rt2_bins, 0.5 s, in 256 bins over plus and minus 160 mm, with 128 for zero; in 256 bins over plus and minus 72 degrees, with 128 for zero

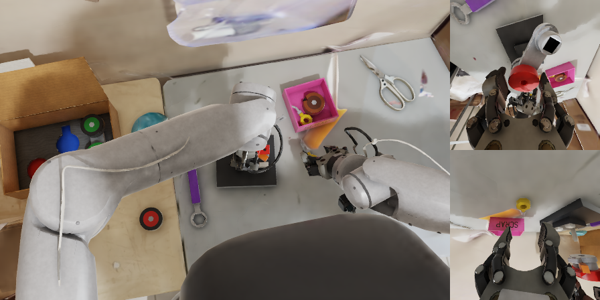R 380 -218 55, 45 18 -88, -34 94 2, 56. L 400 -50 146, 1 -3 -100, 94 -33 2, 61. Camera 183 36 1088, 23 -4 -97, -16 -99 0

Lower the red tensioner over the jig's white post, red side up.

0 128 125 123 126 128 125 137 129 126 116 130 128 130 212
